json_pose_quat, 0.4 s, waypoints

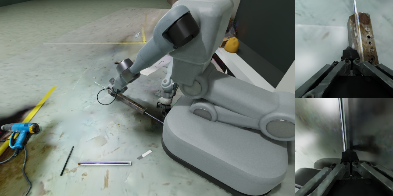R 80 43 22, -20 32 -92, -14 -94 -30, 0. L 648 8 19, 61 -22 -76, -15 -97 16, 0. Camera -209 740 877, 42 -65 -63, -84 -55 0
{"right": {"position": [0.080, 0.043, 0.022], "rotation": [0.158, -0.980, 0.053, 0.113], "gripper": 0.000}, "left": {"position": [0.648, 0.008, 0.019], "rotation": [0.103, 0.938, -0.045, 0.328], "gripper": 0.000}}

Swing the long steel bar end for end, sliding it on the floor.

{"right": {"position": [0.083, 0.079, 0.030], "rotation": [0.178, -0.975, 0.077, 0.112]}, "left": {"position": [0.639, -0.022, 0.021], "rotation": [0.129, 0.934, -0.073, 0.323]}}
